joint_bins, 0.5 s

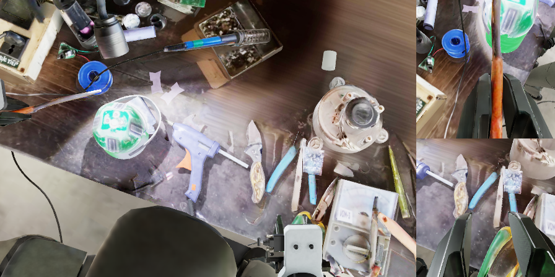R joints 11 -63 37 -46 42 13 -30, 173 -120 98, 73 31 -61, 39 -92 1, 31. L joints 27 73 29 14 -37 -7 -78, 166 312 139, 35 -62 -70, -84 -54 5, 9. Camera 111 -7 1017, 14 6 -99, 39 -92 0

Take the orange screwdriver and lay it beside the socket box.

130 148 135 132 122 130 106 98 132 130 117 159 118 108 132 0
